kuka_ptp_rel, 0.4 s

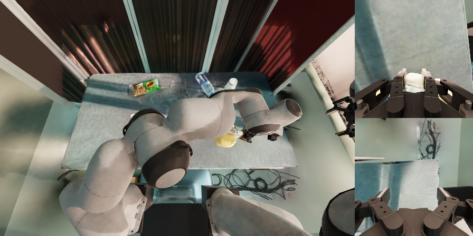R joints -13 -9 -34 -123 -7 116 1, 338 -638 318, -2 -3 -100, -100 -1 2, 85. L joints -39 46 -31 -82 28 114 -14, 345 -354 113, 1 13 -99, -96 29 3, 28. Camera 108 -22 864, 40 3 -92, 3 -100 -2

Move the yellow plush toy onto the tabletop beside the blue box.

L: PTP_REL {A1 -1.49, A2 4.25, A3 1.29, A4 2.30, A5 0.96, A6 1.89, A7 -0.53}
L: GRIP(0.0)
